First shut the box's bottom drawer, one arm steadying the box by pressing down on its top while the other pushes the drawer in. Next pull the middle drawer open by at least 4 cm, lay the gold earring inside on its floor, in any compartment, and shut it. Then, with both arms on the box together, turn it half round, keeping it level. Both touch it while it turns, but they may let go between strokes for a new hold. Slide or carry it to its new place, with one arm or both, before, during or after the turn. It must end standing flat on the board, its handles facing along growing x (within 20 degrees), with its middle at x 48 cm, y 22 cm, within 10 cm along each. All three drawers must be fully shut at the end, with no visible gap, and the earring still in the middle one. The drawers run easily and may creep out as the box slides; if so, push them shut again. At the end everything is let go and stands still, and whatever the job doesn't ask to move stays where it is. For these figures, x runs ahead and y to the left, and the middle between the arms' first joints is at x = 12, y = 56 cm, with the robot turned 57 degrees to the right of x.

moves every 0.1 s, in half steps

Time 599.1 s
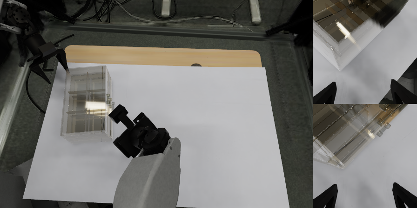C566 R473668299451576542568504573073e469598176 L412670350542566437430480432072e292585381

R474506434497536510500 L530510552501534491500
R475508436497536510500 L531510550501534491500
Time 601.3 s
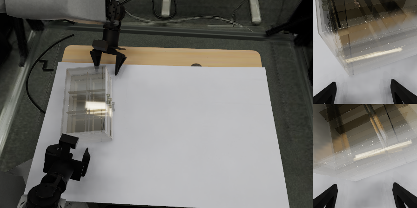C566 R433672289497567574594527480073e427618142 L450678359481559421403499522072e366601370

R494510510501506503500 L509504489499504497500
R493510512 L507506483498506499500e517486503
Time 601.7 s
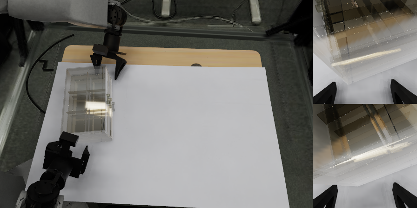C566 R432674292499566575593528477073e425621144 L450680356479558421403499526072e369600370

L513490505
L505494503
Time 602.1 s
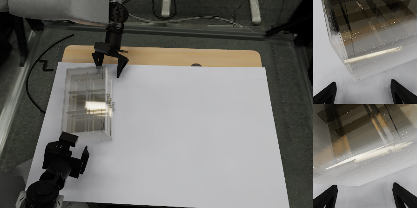C566 R432674292499566575593528477073e425621144 L452678356480559422403500525072e370599370

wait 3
R502498504 L488500493
R505498507 L476498486
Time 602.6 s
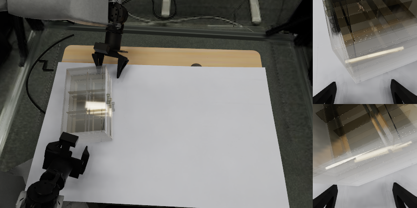C566 R432674292499567575593528476073e425621144 L451677355481558421403502525072e368599371

R512496512 L469498486
R515494514 L470498492e472480528
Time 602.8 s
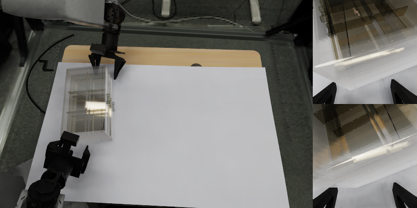C566 R433674292499567574593528476073e425621145 L448678354481558421403501524072e364598373

R526490511500490500500 L472496497502490501500e459474534
R534490506500478500500 L472490504502480501500
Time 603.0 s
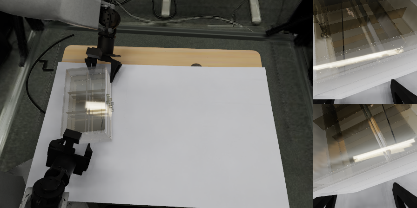C566 R433674293496566575593529479073e426621146 L446679352482558421402500522072e362597375

R548488505499470497500 L467488513500468500500
R564490501499466495500 L456496511502464501500
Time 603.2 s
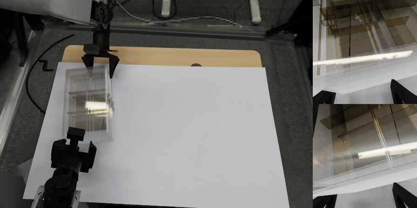C566 R436673294484566573595531493073e434618148 L445675353496558419400503507072e352594380

R572488508500464493500 L444506504501464503500
R574486513501464494500 L442508496500464504500
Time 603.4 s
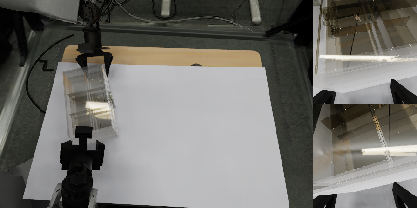C566 R441673294474566570595530506073e441615150 L442675354508558419400503492072e343592383

R569484520500462496500 L445506491500464504500
R570482523501462494500 L446504485500466504500
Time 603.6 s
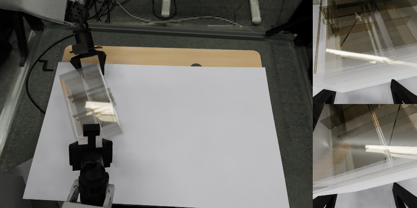C566 R445673294466567566594530518073e447612154 L438675353519559422403502478072e333591385

R568480531503460495500 L448504481498466503500
R565478536504458498500 L451502476498466503500
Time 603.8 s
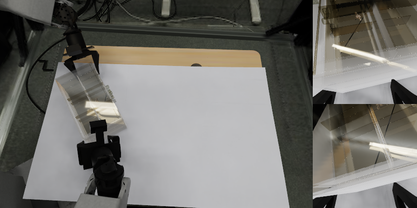C566 R450672295457567561590530530073e453610159 L434676353530559425407502464072e325588386

R563478539503458495500 L455502474498466503500
R559476542503458495500 L458500469496466502500
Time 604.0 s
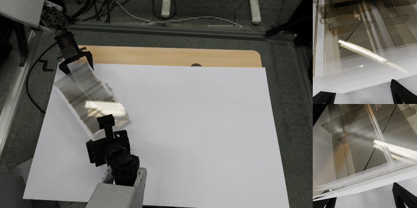C566 R455672297450567555586529542073e458608165 L431676351540560430412502452072e317586387

R554476546504458498500 L460500465496466502500
R549474547504458498500 L460500465497466501500
